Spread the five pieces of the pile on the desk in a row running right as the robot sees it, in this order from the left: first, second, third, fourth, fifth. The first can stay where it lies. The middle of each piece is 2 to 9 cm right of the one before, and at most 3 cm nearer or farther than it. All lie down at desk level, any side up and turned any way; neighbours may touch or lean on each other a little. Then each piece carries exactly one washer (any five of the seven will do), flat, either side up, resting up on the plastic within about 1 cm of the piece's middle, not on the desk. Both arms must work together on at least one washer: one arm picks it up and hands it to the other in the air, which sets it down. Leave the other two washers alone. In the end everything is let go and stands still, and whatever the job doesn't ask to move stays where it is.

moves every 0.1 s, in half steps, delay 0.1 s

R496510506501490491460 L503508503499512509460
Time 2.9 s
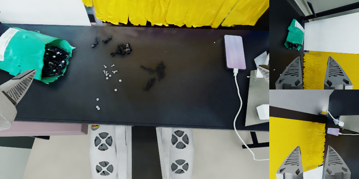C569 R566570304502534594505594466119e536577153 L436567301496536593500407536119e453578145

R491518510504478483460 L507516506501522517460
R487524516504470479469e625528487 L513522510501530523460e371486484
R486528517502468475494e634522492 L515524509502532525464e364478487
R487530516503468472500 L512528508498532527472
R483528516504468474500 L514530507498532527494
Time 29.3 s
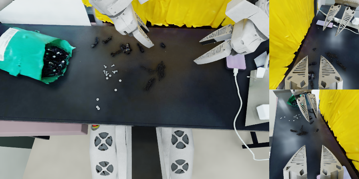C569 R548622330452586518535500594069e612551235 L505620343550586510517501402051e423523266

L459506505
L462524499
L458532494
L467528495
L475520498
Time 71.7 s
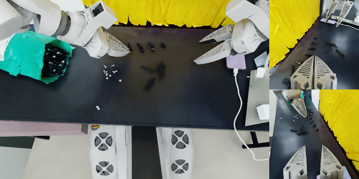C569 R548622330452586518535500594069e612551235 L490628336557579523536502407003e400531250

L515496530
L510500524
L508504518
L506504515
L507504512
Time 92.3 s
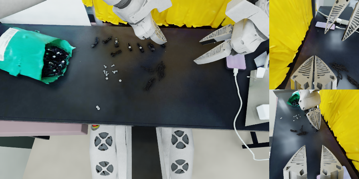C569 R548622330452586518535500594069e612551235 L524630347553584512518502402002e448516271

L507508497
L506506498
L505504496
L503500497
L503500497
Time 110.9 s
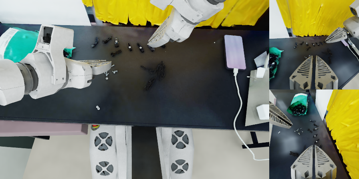C569 R508619337460590515530497595006e585547258 L475614316541574554590478462012e379511224

R498508551487498471500 L492540492512498534500e518540536
R492512543491498480500 L497552482507500525500
R487516532497498488500 L500546485502500514500
R492522521497498493500 L499536494501500508500
R496514511e460484504 L497522499
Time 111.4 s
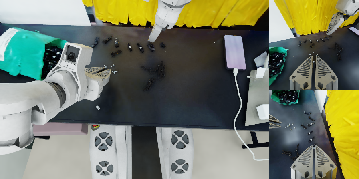C569 R510626346479597506529501596006e562537267 L473623315524576561593500463012e382518231

R495508504e485486505 L496522500
R498504510 L494522502
R498510505 L497524499
R496512502 L497518499
R497512499 L497516499
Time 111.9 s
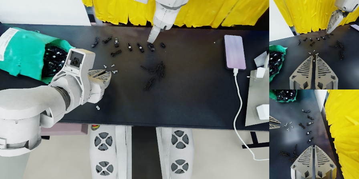C569 R509629347480598505528501596006e557536268 L473628314523576561593502463012e383521232

R498512501 L498516501
R500510500 L498514501
R500510500 L498514501
R500510500 L498514501
R500508500 L498512501
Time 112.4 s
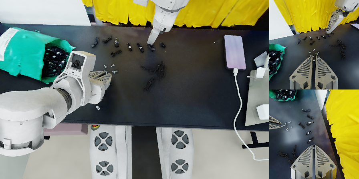C569 R509630347479598505528501596006e556536267 L473630315523576561593502463012e384522233

R500504500e501492502 L498508501
Re502492504 L498504501
R499494507 L497504499
R498496505 L497504499
hold
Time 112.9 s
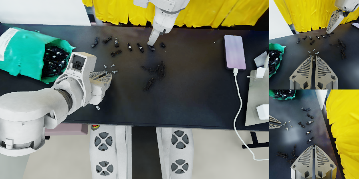C569 R509631347480598505528501596006e556536267 L473631314523576561593502463012e384522233

hold
hold
hold
hold
hold
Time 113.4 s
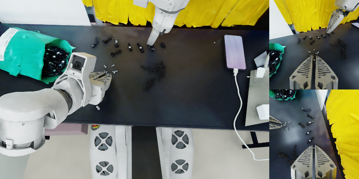C569 R509631347479598505528501596006e556536267 L473631314523576561593502463012e384522233

R504504498 L501502502
R506506498 L499504503
R505506496
R505508496
R503510497 L502502499
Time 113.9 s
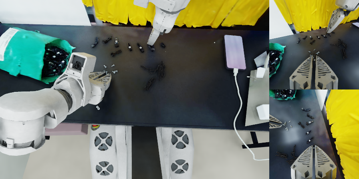C569 R509632347479598505528500596006e557536267 L472632315522576561593502463012e384522233

R503510497 L502504499
R501510497
R499508498
R499506498 L500502500
R500506496
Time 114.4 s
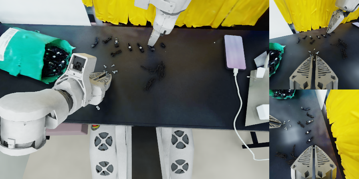C569 R509633347479598505528501596006e556537267 L472632315522576561593502463012e384523233

R501506497
R501506497
hold
hold
hold
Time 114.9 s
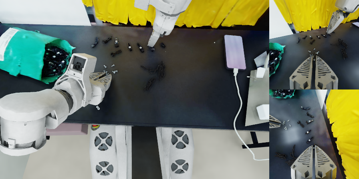C569 R510634347479598505528501596006e556537267 L472632315522576561593502463012e384523233

hold
hold
L500502500
hold
L500502500
L500502500
L500504500
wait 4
R500500500499502498514 L500500500501500502493
R500500500499502498508 L500500500501500502493
hold
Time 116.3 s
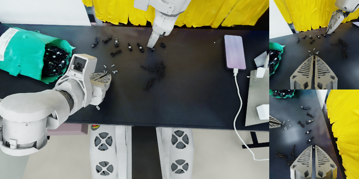C569 R509634346480598505528501596015e555537267 L473633315522576561593502463002e384523233

R504498500
R503498501
hold
R503482501 L500496500
R502466499 L500492500
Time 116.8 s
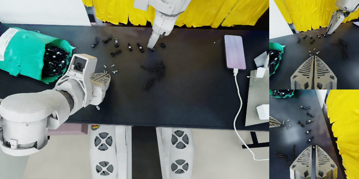C569 R510633346480598505529501596014e557537267 L472633315522576561593503463002e384523234

R528462494502500506500 L500486500
R553466486505502511500 L499480503
R562472488505504511500 L500480504
R567484484503504512540 L501480506
R568488481505502515540 L502480506
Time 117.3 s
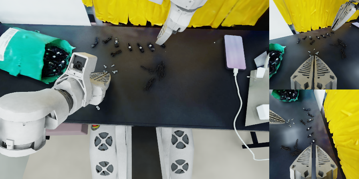C569 R518625344474596508529500596022e576535266 L473631314522576561593503463002e384522233

R576490478505504515529 L503478507
R574490479505504515510 L503482507
R564490481504502514505 L501486506
R555494485503502512500 L502488506
R541494489502502510500 L502488506
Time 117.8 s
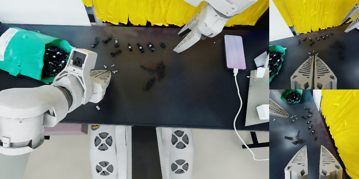C569 R534622340463592512530500595058e598537256 L473628315522576561593503463002e384521233

R527496493501502506500 L502490504
R519494494502502506500 L503492503
R515494494502500506500 L502492504
R517496495 L502492504
R511496495500500504500 L502492504
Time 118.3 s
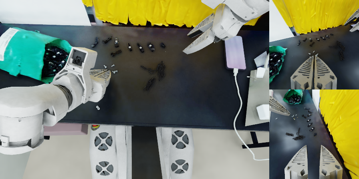C569 R541621338459590514531500595059e606537250 L474627315522576561593503463002e384520234

R507494495 L502494504
R507496497502500504500 L502496504
R506496498 L501496502
R506496498502502504500 L501496502
R504494498
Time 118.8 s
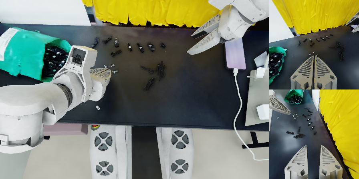C569 R543621337458589514532500595059e608537248 L474626316522576561593503463002e384520234

R502496499
hold
R496496500
R496496500
hold
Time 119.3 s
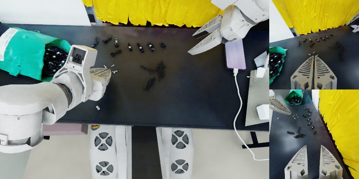C569 R544621337457589515532500595059e609537247 L474626316522576561593503463002e384520234

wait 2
L515500509
L528500519
L547500532500504500500
L559500540500506500500
L555500537
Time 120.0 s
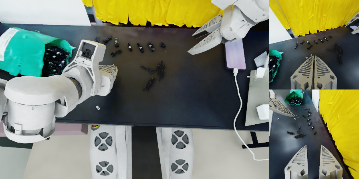C569 R544620337457589515532500595059e609537247 L480626320523576561593503462002e388522239

L557500536500504500500
L561502539500506500500
L565500544500506500500
L567500543500506500500
L568498542500506500500
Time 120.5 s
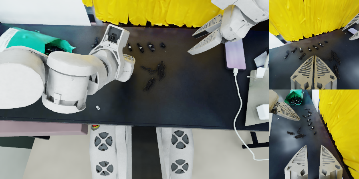C569 R544620337457589515532500595059e609537247 L494626329525576560591503459002e399524251

L568500541499506498500
L568500541499506498500e554514533
L566500541500506500500
L567510534500506500500
L563508534
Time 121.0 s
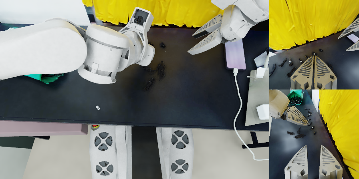C569 R544620337457589515532500595059e609537247 L512626340528577558589502454002e413526261

L554502533500504500500
L545500528500506500500
L534500524
L526500519
L516508513
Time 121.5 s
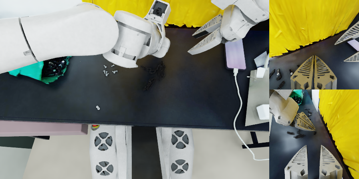C569 R544620337457589515532500595059e609537247 L521626346530577557588502452002e423527265

L510512509
L508516508
L506518504
L505518502
L503516503
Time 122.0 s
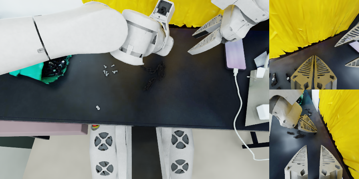C569 R544620337457589515532500595059e609537247 L524628348530576557587502452002e427527266

L503512501
L500512500
L499516498
L497514499
L499510498
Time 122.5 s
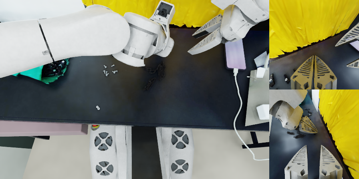C569 R544620337457589515532500595059e609537247 L524630348530576557587502452002e427528266

L498506501
L498506501
L498506501
L500506500
L500504500
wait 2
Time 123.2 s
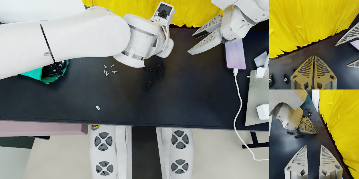C569 R544620337457589515532500595059e609537247 L524631348530576557587502451002e428528266

hold
L500502500500502500510
L500500500500502500510
L498500501500500500507
hold
hold
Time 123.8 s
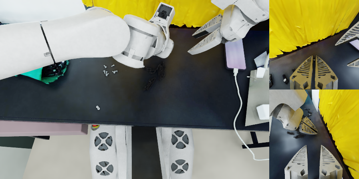C569 R544620337457589515532500595059e609537247 L524631348531576557587502451011e427528266

hold
L498484501
L497470499
L476450491496500502500
L451440482495500504500
L442446486495500504540
L451464486494500502540
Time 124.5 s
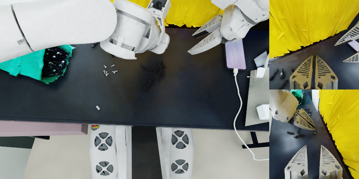C569 R544620337457589515532500595059e609537247 L518623346529579555587502451020e422523265

L460474489494500502540
L468478492497500503523
L478482494497500503512
L484486494
L488486497
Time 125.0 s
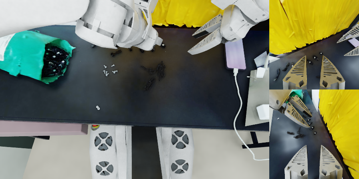C569 R544620337457589515532500595059e609537247 L509618343526581552587503451068e415518263

L489488496498502501500
L491488495
L494488496
L494490496
L498492496
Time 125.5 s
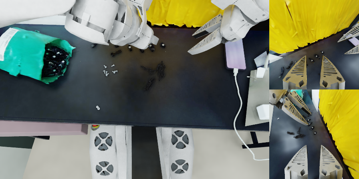C569 R544620337457589515532500595059e609537247 L506616342526582551587503451068e413516262

L500492496497500499500
L499492494
L497494499
L500496500
L504496498
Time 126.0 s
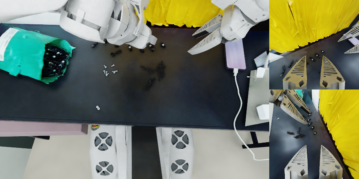C569 R544620337457589515532500595059e609537247 L505616342526583550587502451068e412516262

L504496498
L504496498
L504496498
L504496498
hold
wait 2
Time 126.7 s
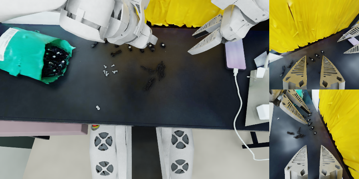C569 R544620337457589515532500595059e609537247 L505615342526582550587502451068e412516262

hold
hold
hold
hold
hold
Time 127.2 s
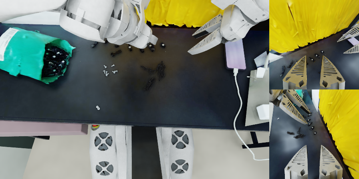C569 R544620337457589515532500595059e609537247 L505615342526582550587502451068e412516262

hold
hold
hold
hold
hold
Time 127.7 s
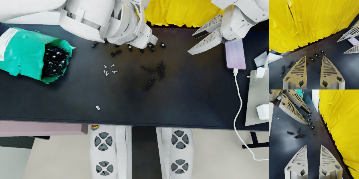C569 R544620337457589515532500595059e609537247 L505615342526582550587502451068e412516262

done
